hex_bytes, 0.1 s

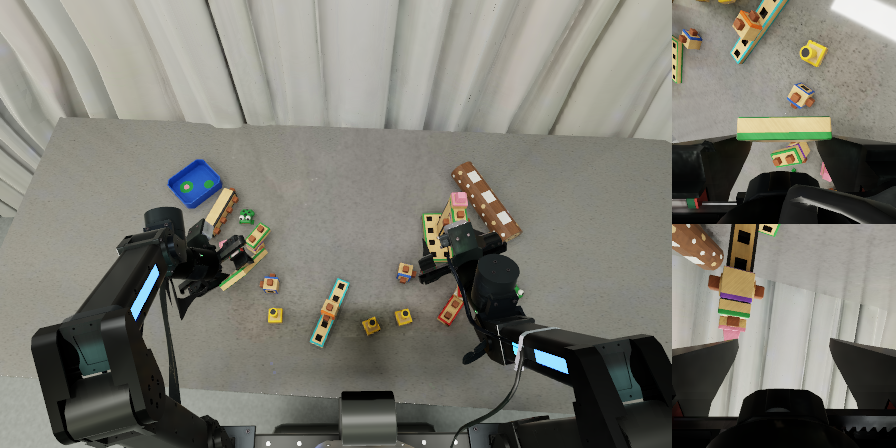R 204 754 331, -23 40 89, -94 14 -31, 83. L -215 781 274, 43 87 23, -79 49 -37, 63. Camera 936, -2 90 43, 100 2 0

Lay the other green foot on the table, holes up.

8028398027BE7C57B201D8367B983782B85B7D7B9A
